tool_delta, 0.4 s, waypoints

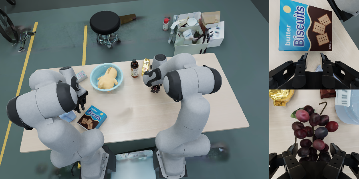R 139 1112 659, 0 100 0, 100 0 0, 71. L -403 1077 442, 8 89 -44, -52 -34 -78, 28. Camera 1176, -2 87 49, 100 2 0

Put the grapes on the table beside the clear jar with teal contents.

R501501524500500500460 L500500500500500500501
